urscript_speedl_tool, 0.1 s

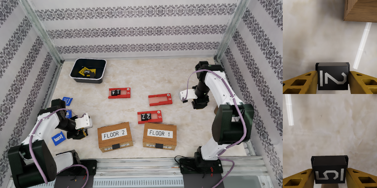R 261 758 448, 0 100 -1, -12 1 99, 33. L -327 837 335, 35 93 10, 27 1 -96, 34. Camera 893, -2 83 56, 100 3 0

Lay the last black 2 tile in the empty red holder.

speedl(in_tool([0.000, 0.000, 0.000, 0.00, 0.00, 0.00]), a=5) # right
rq_move(182) # right
speedl(in_tool([0.189, -0.069, -0.133, 0.39, 0.06, 0.09]), a=5) # left
rq_move(180) # left
